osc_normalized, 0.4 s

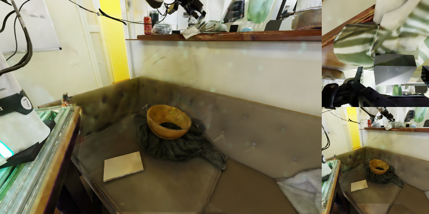R 827 377 707, 77 -15 -62, 16 99 -3, 88. Camera 285 -410 609, 29 83 -48, 94 -34 -2

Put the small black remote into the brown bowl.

[0.004, -0.004, -0.008, 0.025, -0.015, -0.038, -0.01]
